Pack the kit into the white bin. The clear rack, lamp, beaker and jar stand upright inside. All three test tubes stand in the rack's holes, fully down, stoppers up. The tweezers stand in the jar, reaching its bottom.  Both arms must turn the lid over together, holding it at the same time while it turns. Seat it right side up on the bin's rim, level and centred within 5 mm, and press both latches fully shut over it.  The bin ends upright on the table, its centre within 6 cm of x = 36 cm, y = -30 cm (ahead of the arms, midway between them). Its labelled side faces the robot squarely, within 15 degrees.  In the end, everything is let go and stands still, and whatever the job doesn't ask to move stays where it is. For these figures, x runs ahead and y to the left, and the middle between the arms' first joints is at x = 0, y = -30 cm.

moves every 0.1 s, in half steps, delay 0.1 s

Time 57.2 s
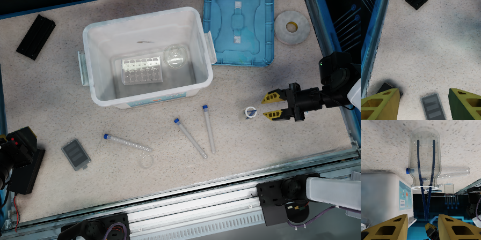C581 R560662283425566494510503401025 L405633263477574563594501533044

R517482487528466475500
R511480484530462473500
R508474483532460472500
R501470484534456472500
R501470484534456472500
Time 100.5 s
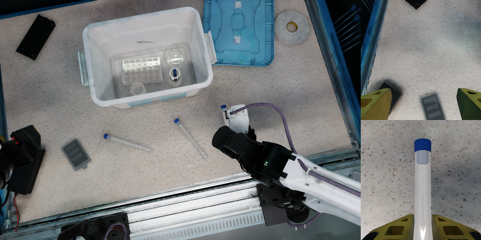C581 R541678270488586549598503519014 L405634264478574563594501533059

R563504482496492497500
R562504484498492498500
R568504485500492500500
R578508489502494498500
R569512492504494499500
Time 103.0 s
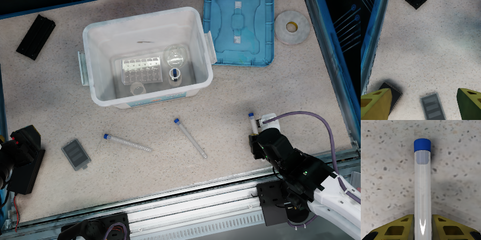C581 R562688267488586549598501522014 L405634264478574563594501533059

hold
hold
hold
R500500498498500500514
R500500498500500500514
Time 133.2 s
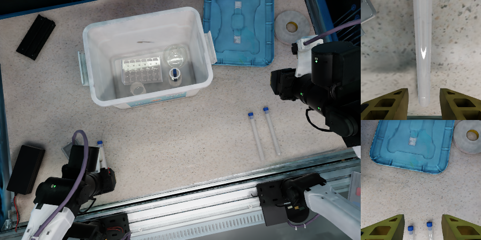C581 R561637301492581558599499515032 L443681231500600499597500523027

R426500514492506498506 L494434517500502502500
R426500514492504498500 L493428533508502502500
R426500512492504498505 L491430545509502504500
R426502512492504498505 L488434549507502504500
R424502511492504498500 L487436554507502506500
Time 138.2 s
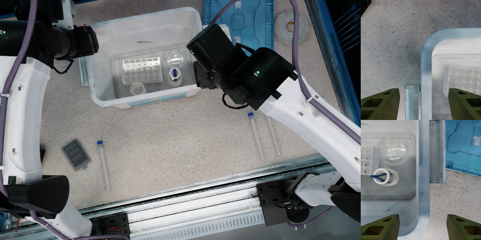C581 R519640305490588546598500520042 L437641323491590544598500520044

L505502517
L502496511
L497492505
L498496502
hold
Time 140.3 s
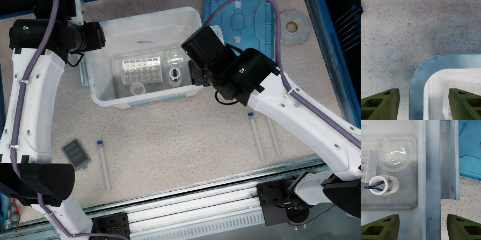C581 R517648309490588547598500520042 L438648331491588547598500519044

R507520506498500500460 L495520497496500499460
R505518505498500502481 L493520496496500499478
R498518502497498504487 L503520495495502495487
R498518500497498504487 L505518495497502495487
R498518500497498504487 L505518495496502497487
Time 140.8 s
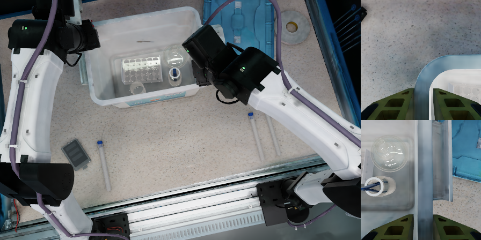C581 R518648310492588547598499519014 L436648331489587548598502519014

R498510500 L505512495
R500504502 L505504495495500497490
R500496502 L505498495495500497490
R500490502 L503492495495500497490
R500484500 L504484493495500497490
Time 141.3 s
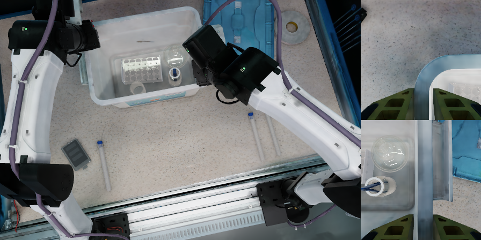C581 R518648310491588547598499519014 L436648331489587548598502519014

R500478498 L502478490
R497474493 L501472484
R497470487 L500466480499498496490
R496472481 L501468474
R496472479 L500466467
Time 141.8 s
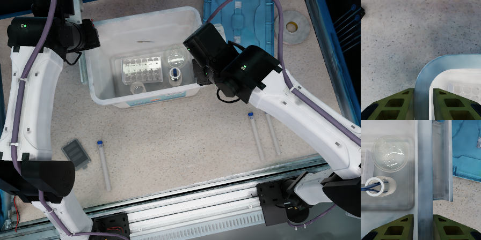C581 R518648310491588546598500519014 L437648331490588546598501518014

R496472471 L500468461
R495472464 L499466457
R496472458 L500466451
R501472453 L502466449
R506470448 L505466446
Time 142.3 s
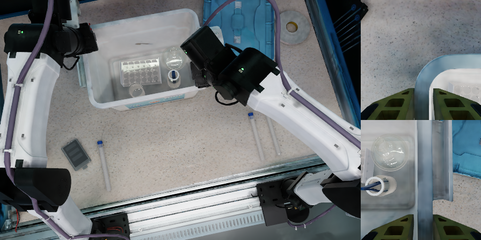C581 R517648308491589545598500520014 L435648328490588547598501519014

R511470445 L510466443
R517468444 L516466440
R522466443 L521466439
R532466443505500503490 L530468441
R538466444505500503490 L538468442
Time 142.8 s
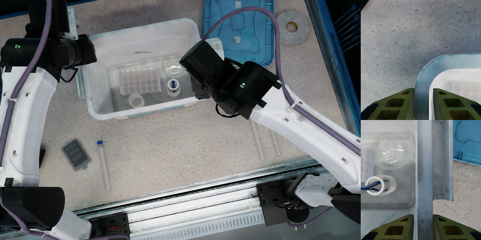C581 R517648300490589544598500520014 L435648320490588546598501519014

R547466450506500501490 L547470448
R548466457506500501490 L548470455
R550466463508500502490 L551472461502496498490
R551466470508500502490 L552472466
R549468477508500502490 L551472472
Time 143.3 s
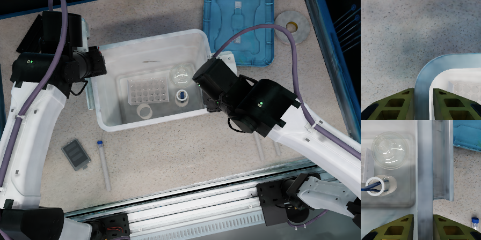C581 R524648293491590543598501519014 L443648313491589545598501518014

R546468483508498502490 L544472472502494498490
R533478490508496502490 L533480478504494499490
R522486494510496502490 L524486480505492497490
R511486496510496502490 L516486483505492497490
R509492496508496502490 L513492486503494496490
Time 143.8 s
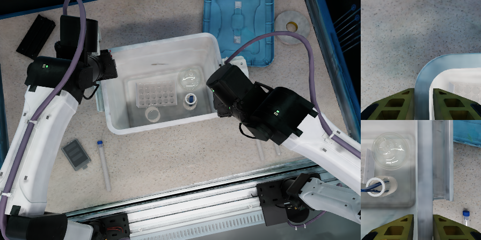C581 R530648290491589544598501519014 L448648312491589546599501517014

R511498496506496501490 L513498486501494496490
R511502496 L513504486501494496490
R511508496 L513510484501494496490
R511514494 L513516484499494496490
R511516494501496496490 L513518484497494495490
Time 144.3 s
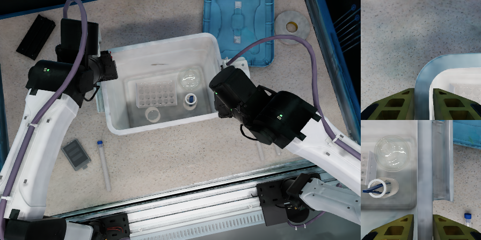C581 R530648290489588546598503519014 L448648312490587548599501517014

R511516494499496494490 L513518484495494497490
R511516494497496493490 L513518484493494496490
R511516494499498494529 L513518484493494496529
R511516494497496493529 L513518484493494496529
R511514494497498493522 L511516484495496497522
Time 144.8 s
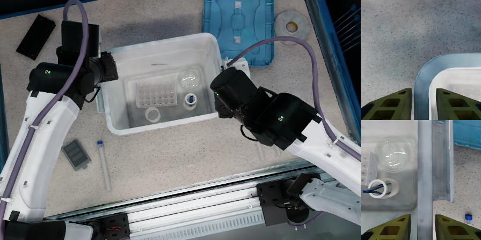C581 R530649290488588546598503520030 L449650311490587548598501518031

R506500499 L504502493
R504496501 L497496495
R504496501 L496492499
R504496501 L496492499
R504496501 L498492500
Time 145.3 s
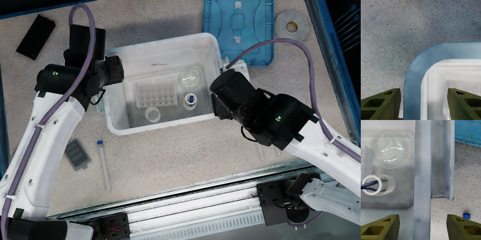C581 R531651289489588545598501521041 L450652310491588546598500520042

R504496501 L498492500
R502496500 L498492500
R504498501 L498492500
R502496498 L498492500
R502498500 L498492502
L500492502
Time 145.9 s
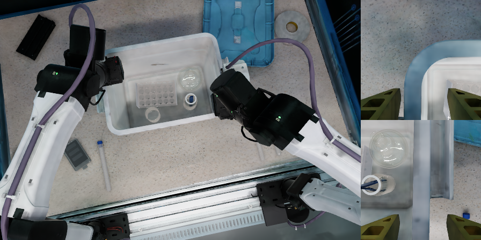C581 R531651289490589545598501521041 L450652309491589545598500520042

L500492502
R500496500 L500492502
R500496502 L500492502
R500496502 L500492502
R500496502 L502492502
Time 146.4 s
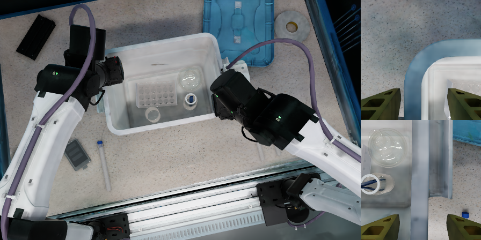C581 R531651289490589545598500521041 L450652309491589545598501519042

R498486498 L502482498
R499476494 L501474494
R500466490 L500468490
R501462486 L501464486
R511464478498500498500 L499462473496498499500
R519464469495500495500 L499462463492498500500
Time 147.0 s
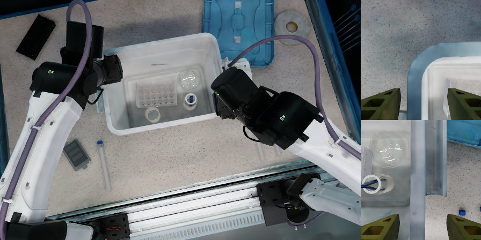C581 R532648289491589545598499520041 L450648309491589545598501519042

R519460449487496495500 L504442472500498498500
R515458434480494498500 L507424485511498498500
R512466443484494501500 L510438492511498496500
R510472451477494503500 L489446475516496499500
R512476462470494506500 L468458455518494502500
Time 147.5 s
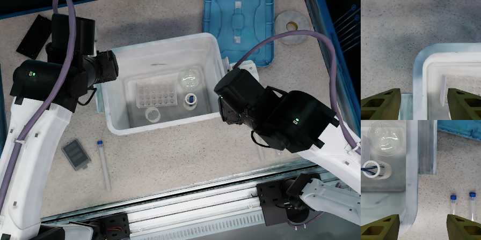C581 R535641283495592538598497521041 L450636307492587549598499519042

R506478469472494507500 L462470454516494501500
R521498478471494504500 L449476459516492501500
R533520480469492500500 L437490467516492503500
R542530484469490500500 L429506457512494502500
R526524483475490501500 L452504474510498502500
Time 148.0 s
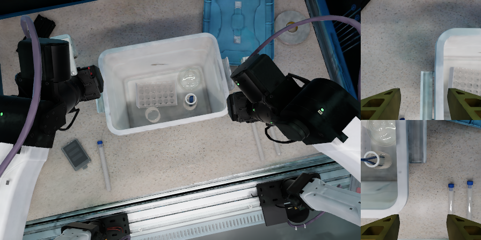C581 R540637282492595529598503519041 L442632295489584553597499522042

R531542476472488496496 L458500475512500500500
R543558468467488493500 L461502472514500501500
R560576465461490490500 L448512455512500500500
R546562466467490491500 L461504470511500498500
R538564465465488493495 L462498474513502497500
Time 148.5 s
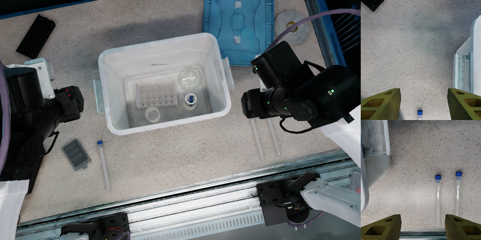C581 R550644282496598517598501518038 L431632284485582555597500526042

R537570467463488492495 L465504470515504497500
R550586463457490491500 L454512456513504497500
R555590460455490491500 L448506453515504499500
R552586457454490495500 L449502461516504499500
R549582459456490497500 L448506463516504501500
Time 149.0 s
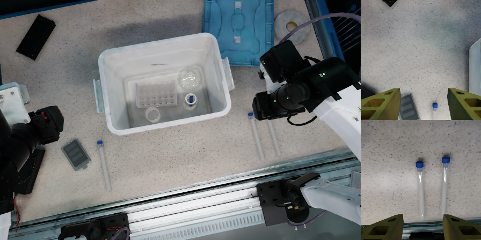C581 R561656280504600499598496519034 L420632274484580558596498529042

R532562464465490501500 L467508481512506500500
R528556465467490501500 L466508485511504504500
R521552468469492504500 L466508489509502506500
R523554468469494504500 L460510484509498506500
R521552468469496504500 L462506486509496506500
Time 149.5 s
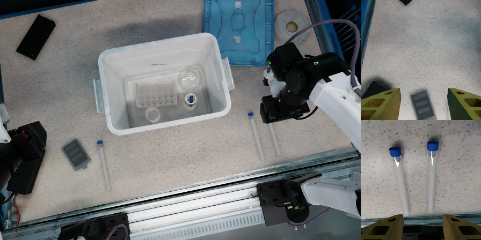C581 R570667277509597479598495521034 L410633265480577560595499532042

R515542468473496505500 L469506492509498506500
R508532471478496506500 L480506498507500504500
R504530472477496503500 L489506506508502502500
R503528474477496503500 L496506511508504502500
R505530476473498503500 L498506512508504502500
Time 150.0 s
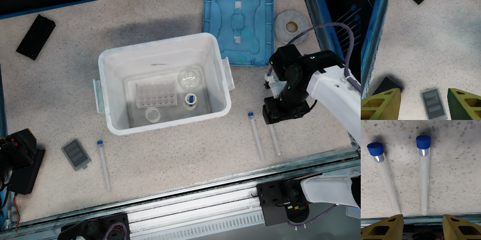C581 R573671276510595472598496522034 L406633262477577560594501535042

R504526478475498503500 L498506512508504500500
R504522480477498503500 L497504514508502500500
R501518484477498503500 L497504514508502500500
R499510485483498505500 L500502512506502499500
R497504485485498505500 L498498510
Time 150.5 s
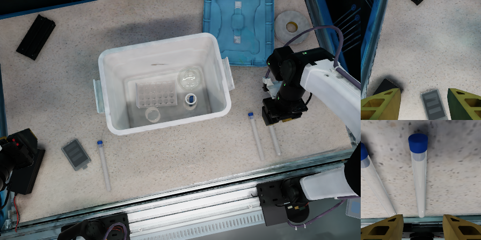C581 R575677276511592462598497522034 L406634263478576562594501533042

R495500483487498505500 L499496506
R495498483489500506500
R496500481487500503500
R496500479487500503500
R496500479487500503500
